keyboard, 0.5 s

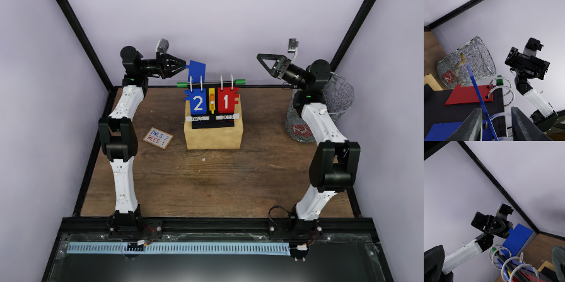R 159 523 638, -87 -18 46, 24 67 71, 93. L -116 605 703, 100 -1 7, 2 -91 -42, 23. Camera 959, -1 86 52, 100 1 0

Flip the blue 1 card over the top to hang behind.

L> a20 r12 s16 i3 q5 j1
